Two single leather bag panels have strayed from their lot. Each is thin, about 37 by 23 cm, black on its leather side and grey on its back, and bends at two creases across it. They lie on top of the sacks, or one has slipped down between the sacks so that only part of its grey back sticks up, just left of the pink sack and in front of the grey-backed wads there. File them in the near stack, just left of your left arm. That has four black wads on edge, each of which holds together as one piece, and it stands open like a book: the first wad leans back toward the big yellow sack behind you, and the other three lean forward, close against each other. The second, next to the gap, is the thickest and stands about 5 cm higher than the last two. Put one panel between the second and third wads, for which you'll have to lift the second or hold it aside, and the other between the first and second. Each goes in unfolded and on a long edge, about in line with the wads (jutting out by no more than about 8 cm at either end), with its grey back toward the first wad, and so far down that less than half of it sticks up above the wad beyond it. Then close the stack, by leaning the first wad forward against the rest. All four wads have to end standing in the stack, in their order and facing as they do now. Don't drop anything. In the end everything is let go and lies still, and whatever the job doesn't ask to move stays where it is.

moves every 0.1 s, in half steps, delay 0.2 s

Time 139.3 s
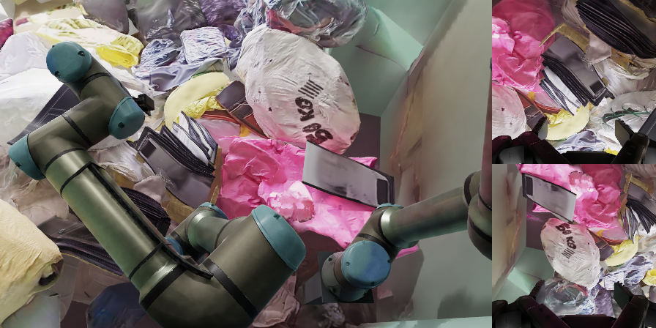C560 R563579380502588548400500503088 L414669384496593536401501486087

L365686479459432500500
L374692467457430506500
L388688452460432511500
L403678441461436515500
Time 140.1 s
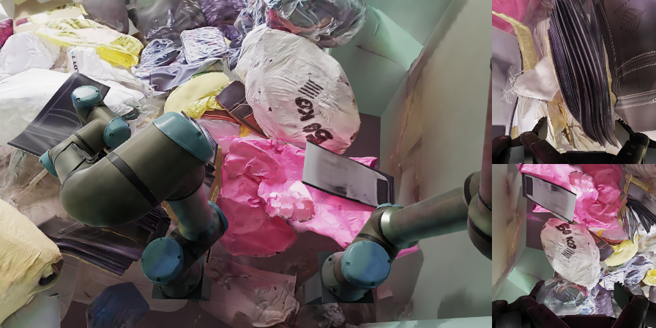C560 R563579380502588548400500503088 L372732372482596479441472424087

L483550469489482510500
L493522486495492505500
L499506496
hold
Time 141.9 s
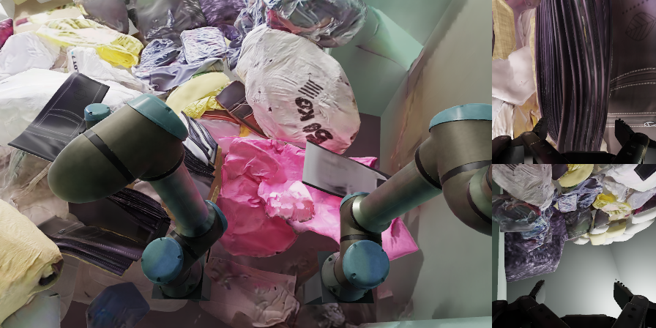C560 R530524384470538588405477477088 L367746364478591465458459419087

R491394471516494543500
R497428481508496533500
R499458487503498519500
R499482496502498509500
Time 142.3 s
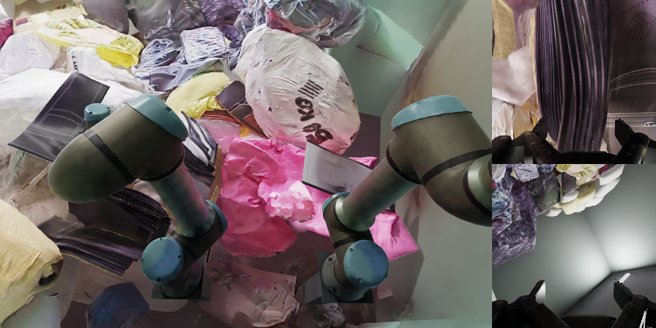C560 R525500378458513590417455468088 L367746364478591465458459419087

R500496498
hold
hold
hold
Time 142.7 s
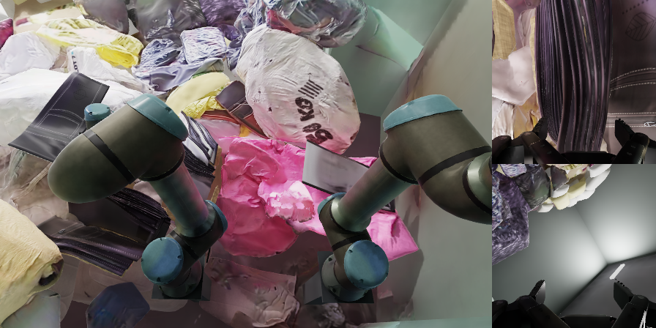C560 R525496377456509589420451466088 L367746364478591465458459419087

hold
R508492502499500506500
R535474507498500518500
R576452517495500538500
R618444538490500557500
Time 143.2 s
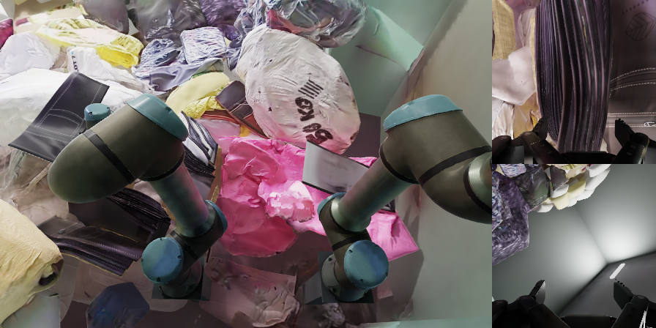C560 R526496377456508589421449466088 L367746364478591465458459419087

R651458571480500573500
R668494614466502580500
R665548658450502584500
R637614697435502581500
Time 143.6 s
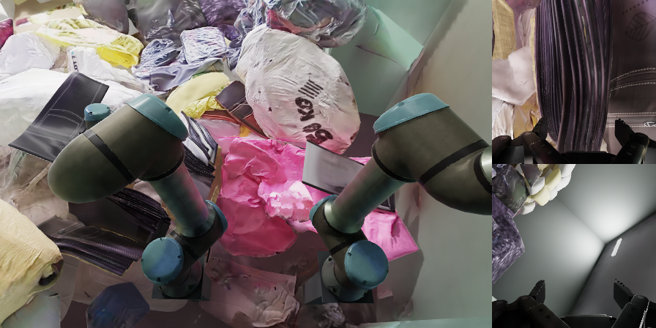C560 R548487386455500589445421472088 L367746364478591465458459419087

R588682718420500573500
R528738717411498558500
R499670636442498533500
R462688610441496522500
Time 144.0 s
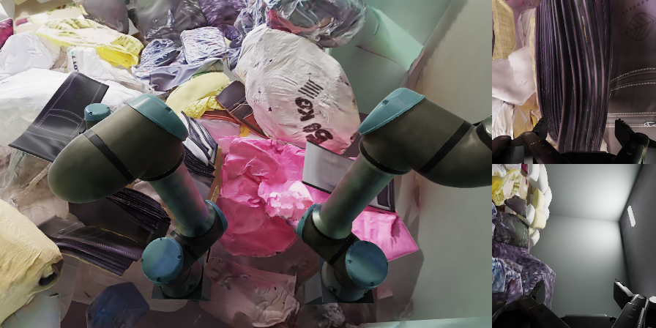C560 R570510421453516587490401513088 L367746364478591465458459419087

R432710592432494516500
R436690583439494514500
R429676552447494505500
R426668533450492502500
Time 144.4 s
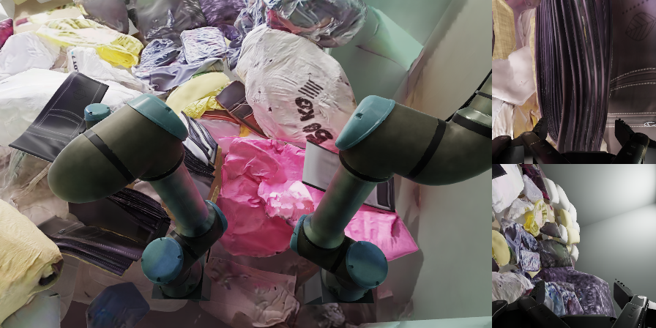C560 R563547443446543573504415553088 L367746364478591465458459419087

R406696530442490502500
R439620512463494499500
R472554503484498498500
R494514500
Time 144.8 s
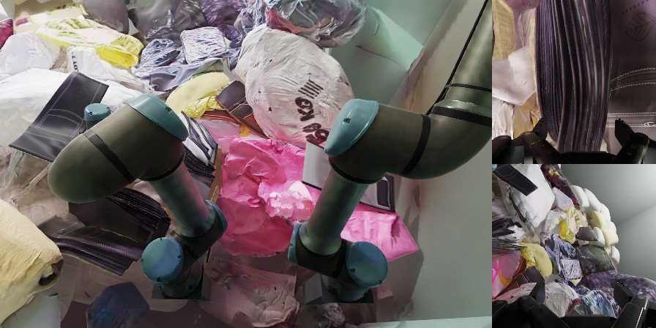C560 R549577449442562554502435576088 L367746364478591465458459419087

hold
hold
hold
hold
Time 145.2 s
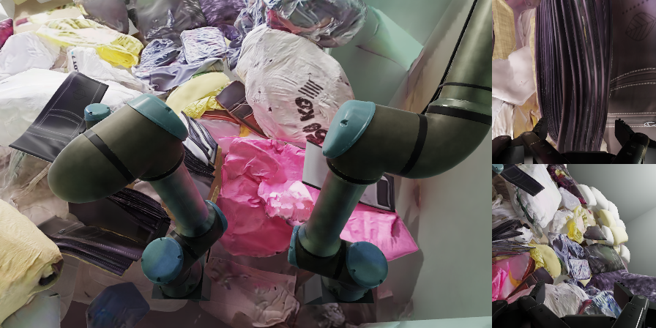C560 R547582449443565550501439579088 L367746364478591465458459419087

R517532516494502500500
R565622555471512501500
R630754598438524501500
R609710576448520502500
R634782564432522502500
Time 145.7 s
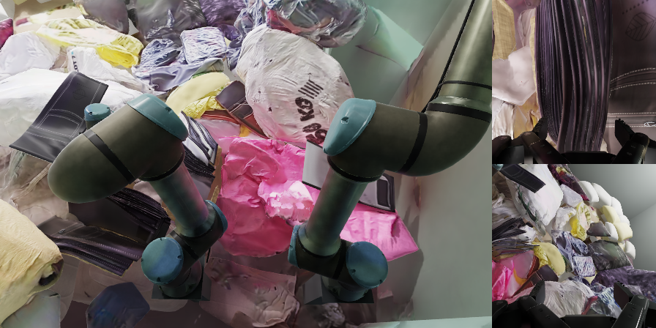C560 R554594455444569546505448585088 L367746364478591465458459419087

R665872533411526501500
R647832524421524501500
R640846467416520500500
R576698469451510500500
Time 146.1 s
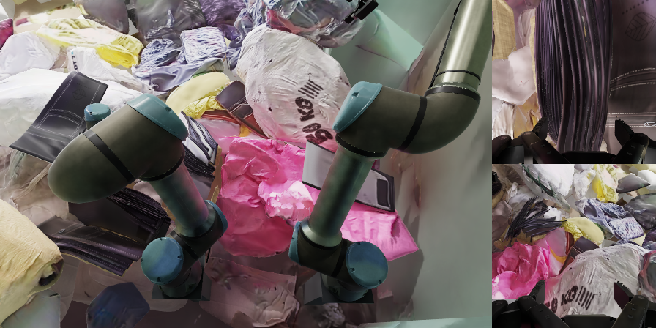C560 R580651466449585516519493598088 L367746364478591465458459419087

R621836413411516501500
R562682439450508502500
R592794370415510504500
R576774335414502505500
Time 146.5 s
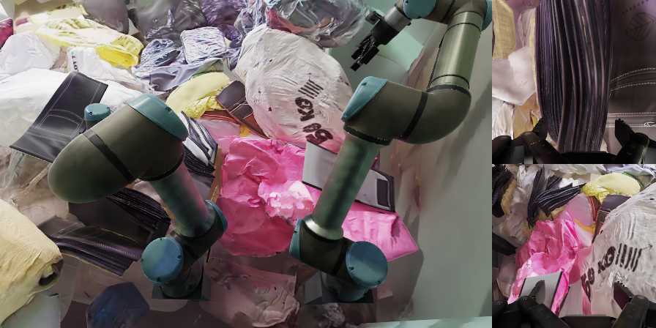C560 R598699457449585484528533590088 L367746364478591465458459419087

R564740351425502504500
R541676360439498505500
R527634375449498506500
R526632372449498508500
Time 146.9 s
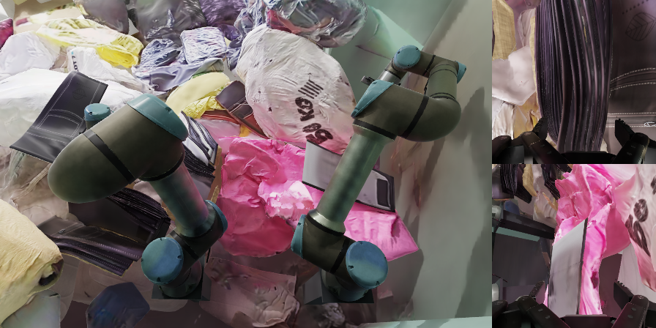C560 R611744432447568449528571565088 L367746364478591465458459419087

R510554443476498504500
R503514486493500502500
hold
hold
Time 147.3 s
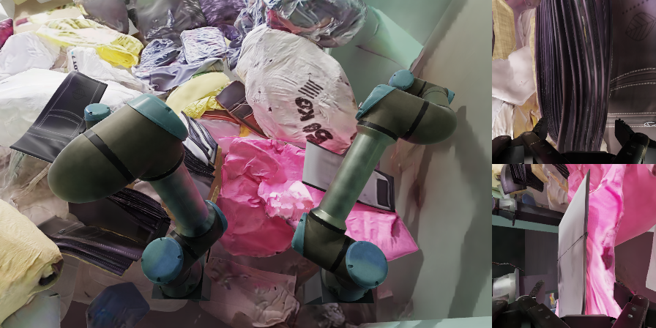C560 R614761415446552434525585546088 L367746364478591465458459419087

hold
hold
R499504498500500500460 L498502500
R497504497500500500460
R495504497500500500460 L499504498
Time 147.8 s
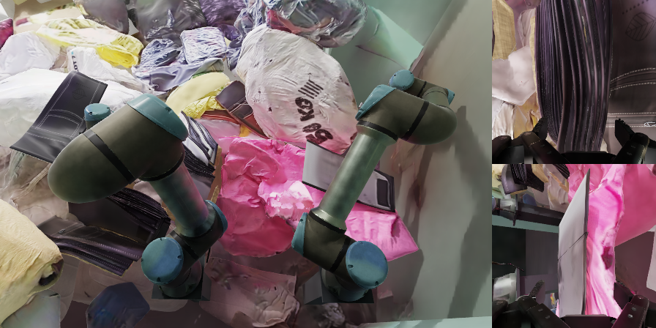C560 R614761415446551434525585546087 L367746364479591465458459419087

R497502497500500500467 L499504498
R497500497500502500482 L499504498
R496500499500502500492 L499502498
R494500499 L499502498
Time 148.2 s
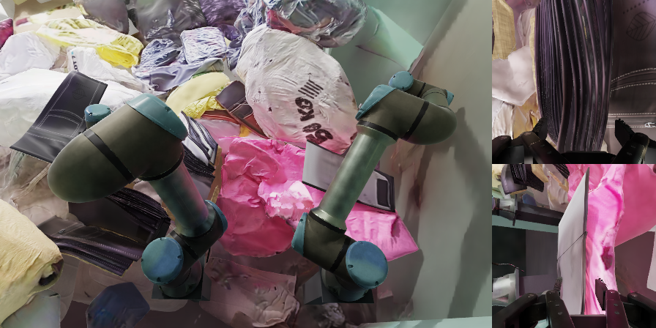C560 R614762415445551434525586546041 L367746364478591465459459419087

R497502497 L497504497
R495502497 L497502497
R496500499 L499504498
R496500499
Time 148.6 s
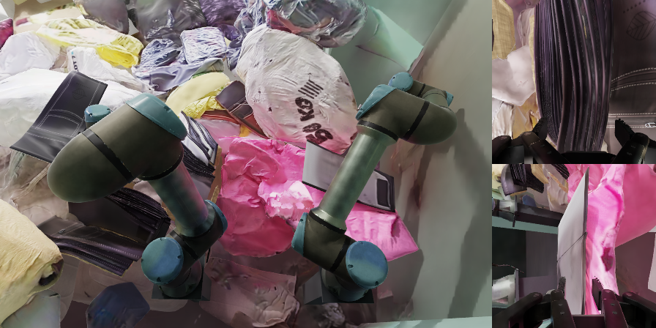C560 R613763414445551434525586545037 L367747363478591465458459419087

R496500499 L498502500
R495500497 L499502498
R494500499500500502500 L499504498
R494500499 L499504496498500500500
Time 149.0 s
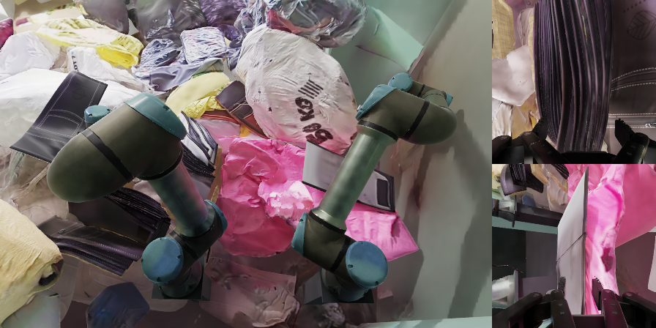C560 R613763414445551434525586545037 L366747363478591465458459419087

R496502499 L499504498
R495504497 L499504498
R495504497
R495502497500502500500 L498502500
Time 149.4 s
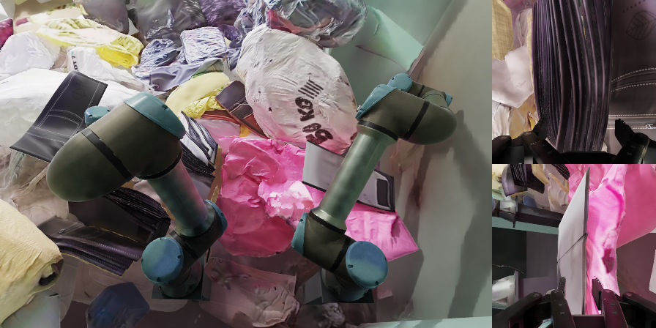C560 R612763413444550434524586545037 L366748363479591464458459419087

R494502499 L499502498
R495500497 L499504498
R497500497 L499504498
R497500497 L499502498
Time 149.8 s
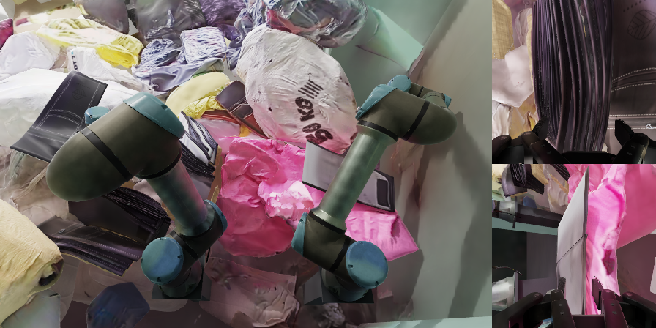C560 R611764413444550434524586545037 L366748363479591465458459419087

R496500499 L499502498
R496500499500502502500 L499502498498498500500
R496500499 L499504498
R497502497 L499504498
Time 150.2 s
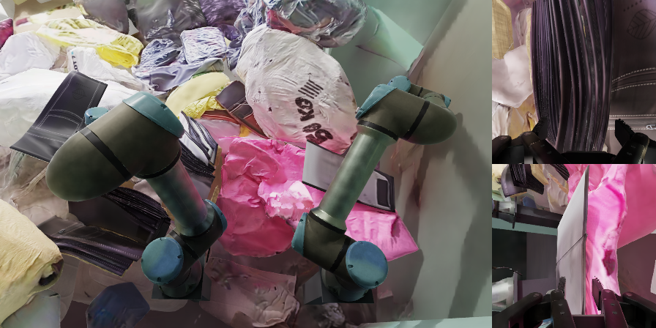C560 R611765412444550434524586545037 L366749362479591464458459419087

R497504497
R495504497 L499504498
R495502497 L499504498
R495502497 L499504496
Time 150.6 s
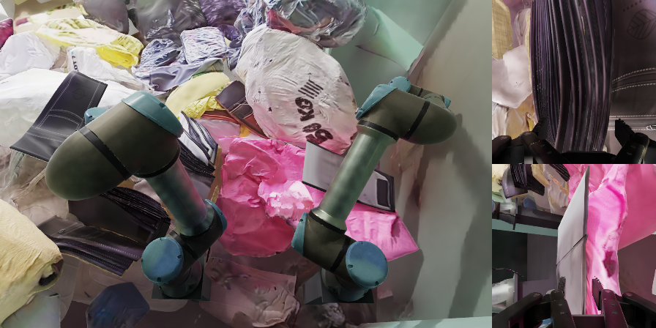C560 R610765412443550435524586544037 L366749362479591464459458419087

R495502497 L499502498
R496500499 L500502498
R496500499 L500502498
R496500499 L499504498
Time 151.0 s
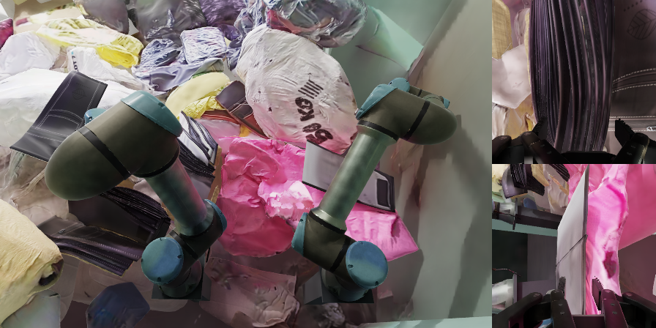C560 R610766412443549435524586544037 L366750362479591463459458419087

R494502499500502502500 L499504498
R494502499 L499504498
R495502497 L500504498498500501500
R497502495 L499504498
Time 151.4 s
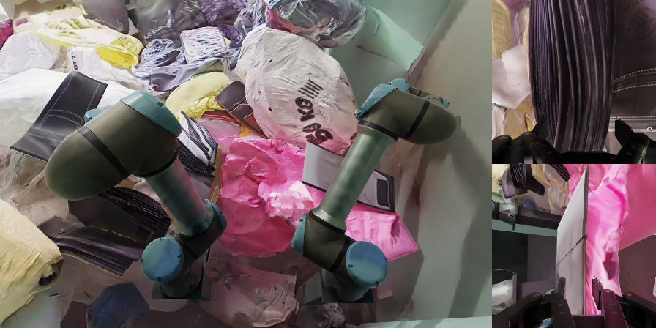C560 R609766411442549435524586544037 L366750361479591464459458419087

R497502495
R496502499 L498502500
R496502499
R496502499 L499504498
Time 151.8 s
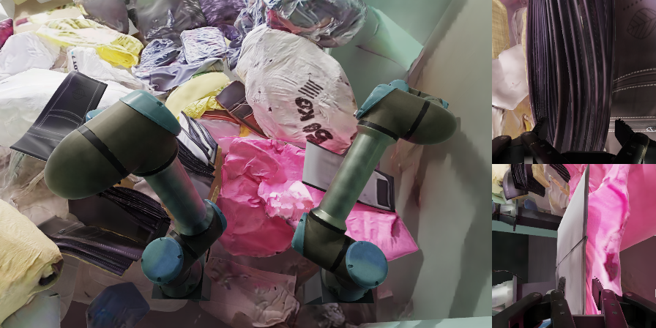C560 R608767411442549435524587544037 L366751361479590463459457420087

R497500497
R495500497 L500504498
R495500497 L500504498
R495500497 L499504498
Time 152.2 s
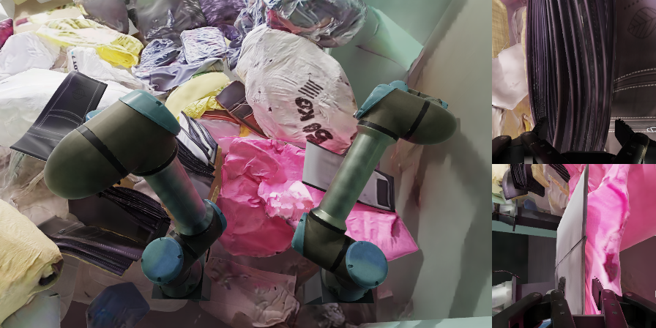C560 R608768410441549435524587544037 L365751361479590463459457419087

R497500497 L499504498
R495500497 L499504498
R495500497 L499506498
R495500497 L499506496
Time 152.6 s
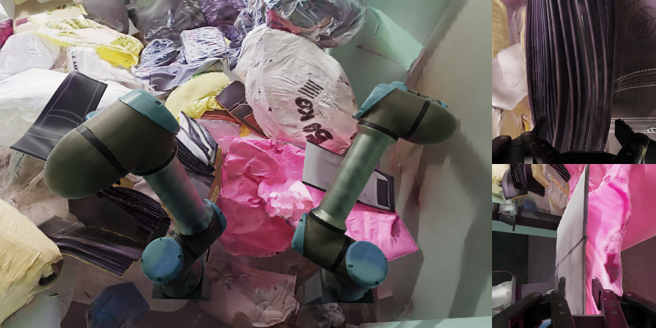C560 R607768410441549435524587544037 L365752360479590463460457419087

R496500499 L499504498498500500500
R496500499 L500504498
R495500497 L499504498
R495502497 L500504498
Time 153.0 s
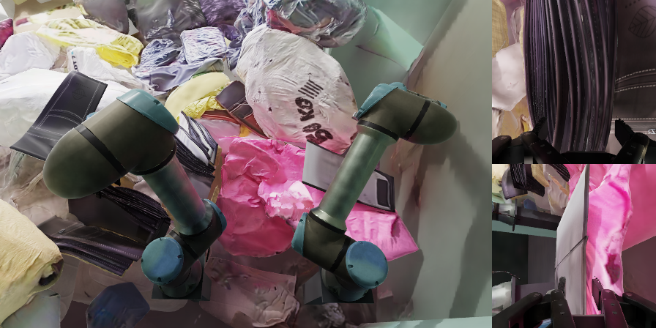C560 R607769409441549435524587544037 L365753360479590462459457420087

R495502497 L499504498
R495502497 L499504498
R493502494 L499504498
R500500500 L500500500
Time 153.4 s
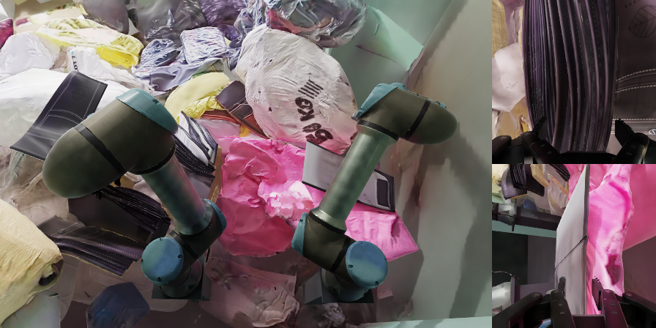C560 R606769409441549435524587544037 L365753360479590462459456420087

R500500500
hold
hold
hold
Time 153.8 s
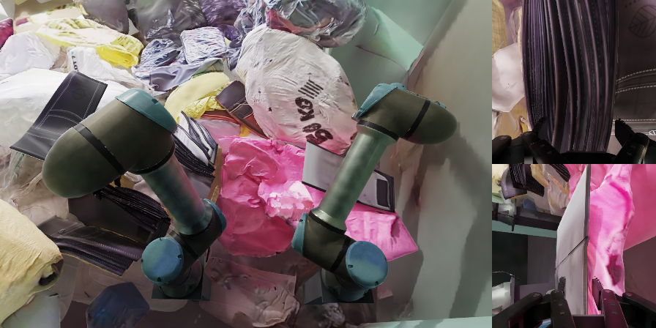C560 R606769409441549435524587544037 L365753359479590462459456420087

hold
R496500499494506492500 L499504498
R494500499485512484500 L497506495
R493500496487510486500 L498510493
R493500494493504496500 L498512493498500500500
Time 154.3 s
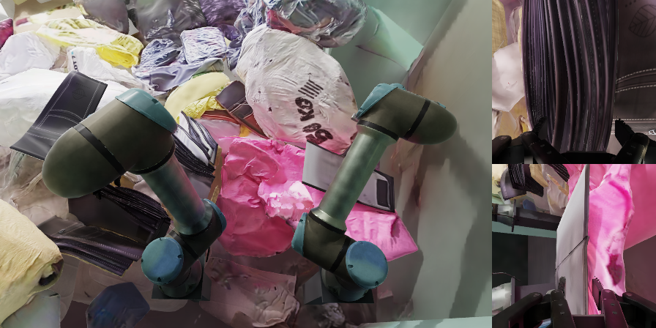C560 R606769408441549435527587542037 L364753359479590462459456420087

R492500492 L500512494
R491500494 L498512493496500499500
R492500492497500503500 L498510493
R491498494495500505500 L498512491
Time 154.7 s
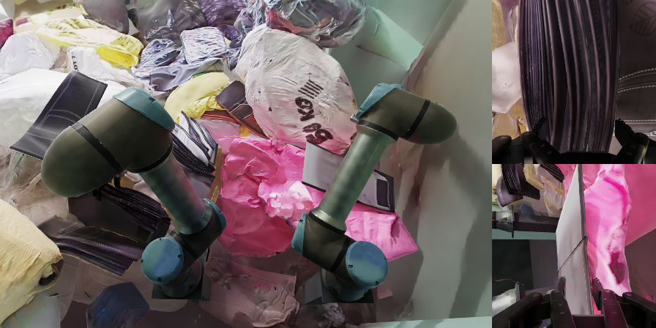C560 R605769407441548435531588537037 L364755359479590461459456420087

R493498494495500505500 L499508496
R495500497 L500508494498498500500
R495500497497500503500 L499506496
R493500494 L500508494
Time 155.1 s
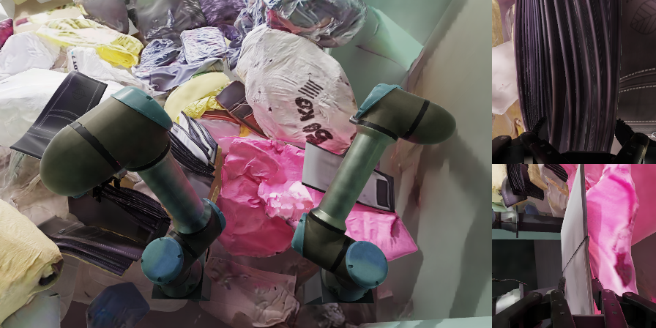C560 R604769406440545434529589534037 L364756358479589461459455420087

R495498497 L499506496
R495500497498500501500 L499506496
R497498497 L499504496498500501500
R495498497 L501506496
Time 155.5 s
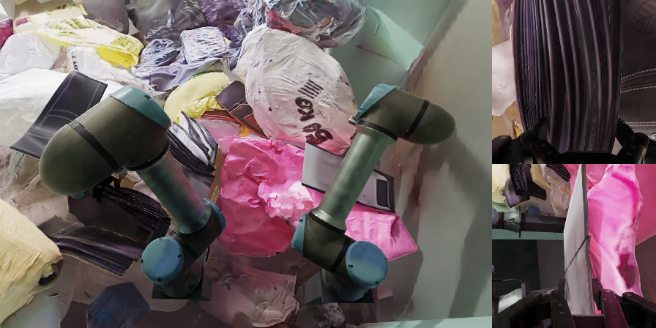C560 R603769405439543433528590533037 L363757357479589460460455420087

R495500497500500502500 L501506496
R497498497 L501506496
R496498499 L500506498
R497500497498500501500 L501506496
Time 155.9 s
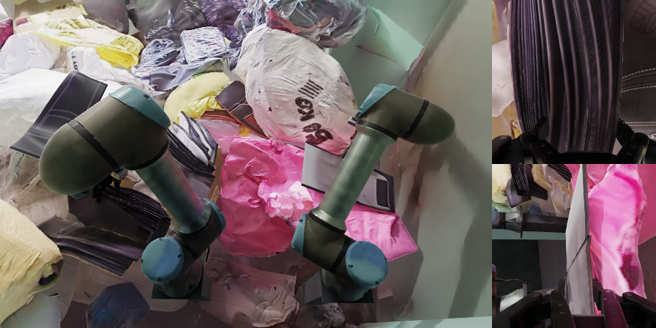C560 R602769404439542433527591532037 L363758357478589459460454421087

R496498499 L501506496
R497498497 L501506496
R495500497 L499506496
R495500497500500502500 L499506496
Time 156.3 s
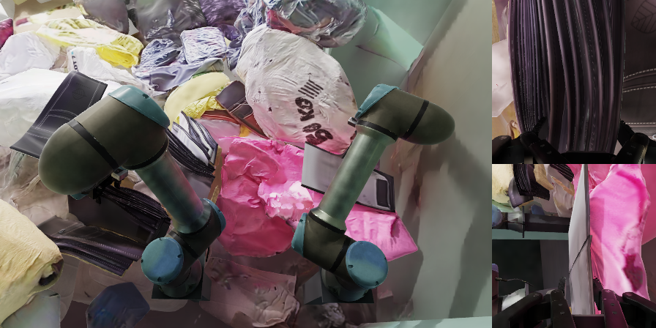C560 R601768404439541432526591531037 L363758356478589459460454421087

R497498497 L501504496
L501504496
L501502496
L500502498
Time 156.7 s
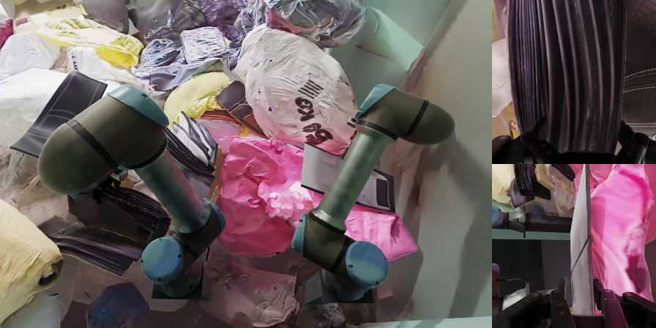C560 R601768403439540432525592531037 L363759356478589459460454421087

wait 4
R497500497500500500493 L502500500498500500460
R494498492500500500493 L502500500498500500460
R494498492500500500478 L502500500498500500460
R495498497500500500484 L500498500500498500460
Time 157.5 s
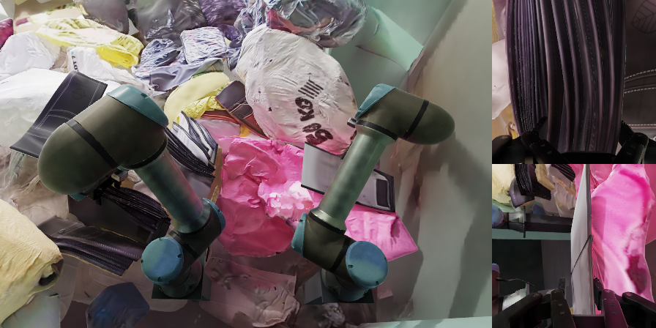C560 R601768403438540432525592531033 L363759356479588458460453421078

R498498500500500500471 L504496501500498498460
R498498500498500500485 L503498503500498498460
R498496500498500500487 L504498501500500500460
L501498502500500500460
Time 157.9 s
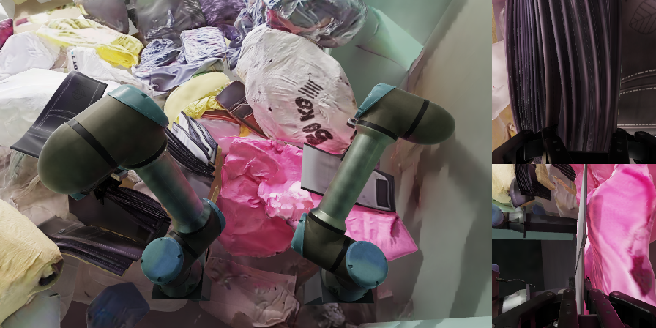C560 R600768402438540432525592531008 L363759356479588458460453422056

R499488498 L498492491507500498490
R500480498 L496486483514500493490
R500470498 L492482475520500493490
R500472500 L492482475520500493490
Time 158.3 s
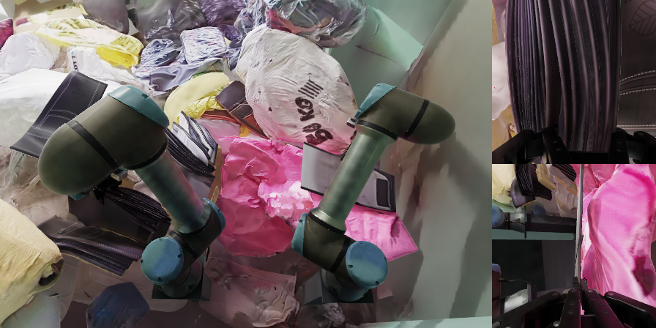C560 R600767402438539432526592530004 L363758355480589460459455421055

R500470500 L490480473520500495490
R500470500 L492480473520500493490
R500470500 L492482473520500493490
R500470500 L492482473522500493490
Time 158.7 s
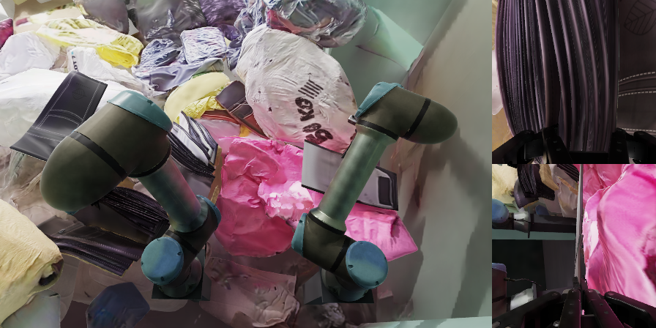C560 R600762402438539432525592530003 L362755350484595472458467415055

R500470500 L492482473522502493490
R500470502 L492480473520502493490
R500476502 L491482479516500494490
R500480502 L494484482513500497490
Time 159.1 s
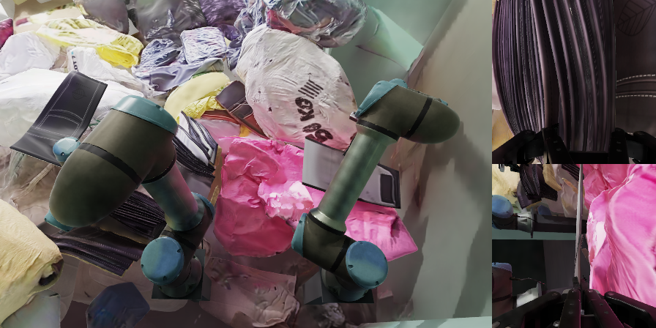C560 R600756402438539432525592530003 L360752346488598485457481412054

R500488500 L498492491506500500490
R500494500 L499496496
hold
hold
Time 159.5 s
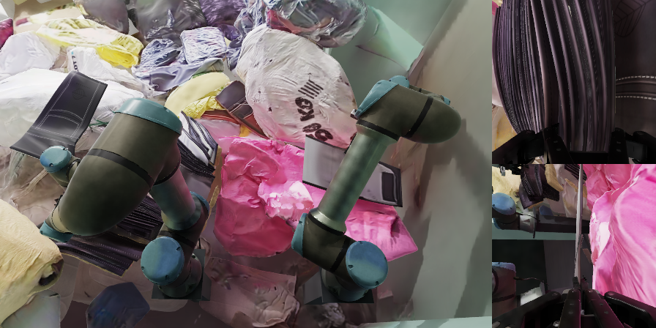C560 R600753402438539432525592530003 L360750343490599492457489411054

hold
R488496505502498499497
R453488521504498493497
R401476541510494484497
R345464558514494477497
R293448562521492474497
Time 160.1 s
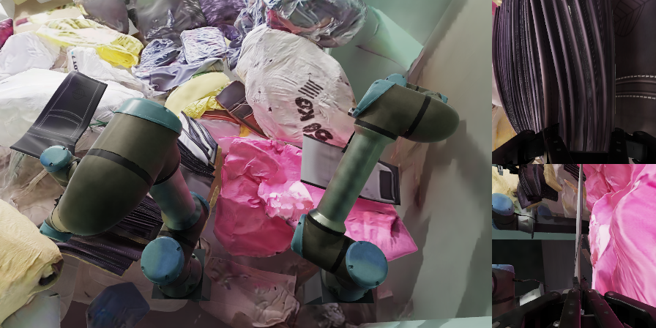C560 R595752404440542432528591532003 L359750343490599492457488411054

R250434553527492476497
R212418531532490477497
R307444512522494487497
R294434492523494491497
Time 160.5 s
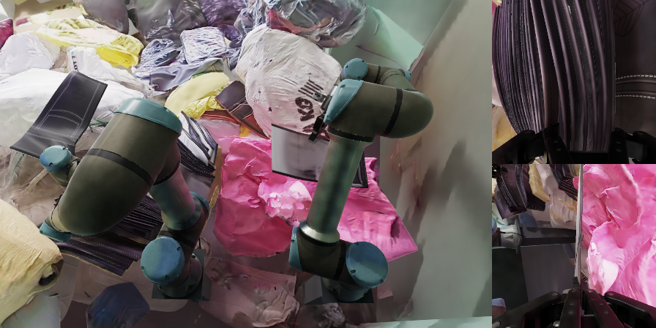C560 R557742414452560436539580546003 L359749343490599492457488411054

R261420465526494496497
R287428463521492497497
R295422439520494501497
R285412412521492505497
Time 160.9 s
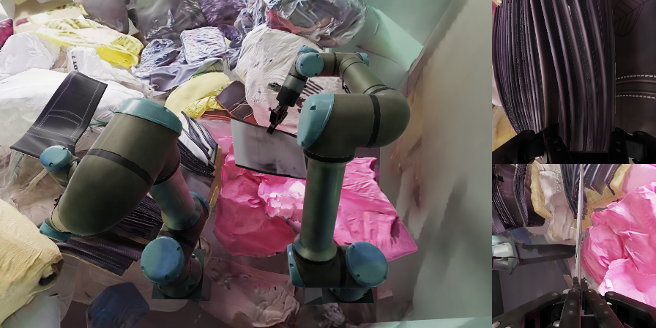C560 R515729412458572445541569559003 L359749343490599492457488411054

R306420417519494505497
R334422405514492510497
R342420391512492511497
R310400352515490514497
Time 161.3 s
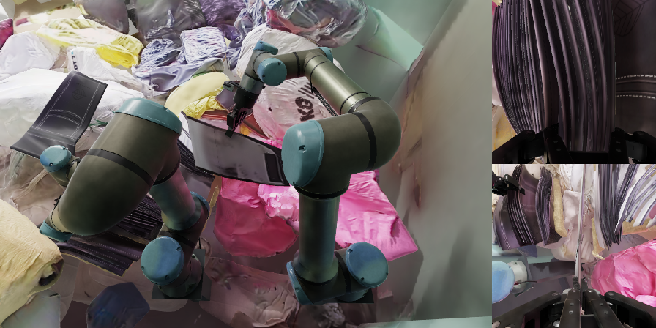C560 R480715399458577452537562569003 L359749343490599492457488411054

R364422377509492513497
R421452419506496508497
R466478463
R492496490
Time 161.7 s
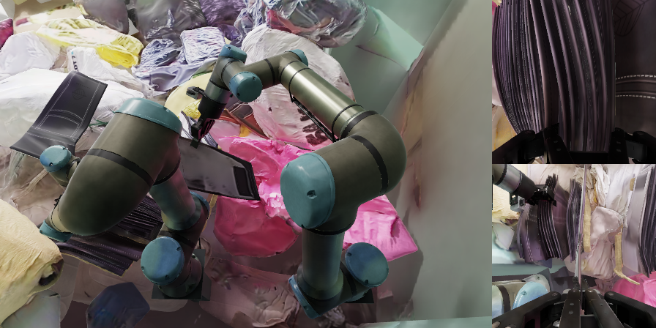C560 R453700377455577456529560575003 L359749343490599492457488411054

hold
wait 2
R473512501502498499497
R403538501510494494497
R315568491518492492497
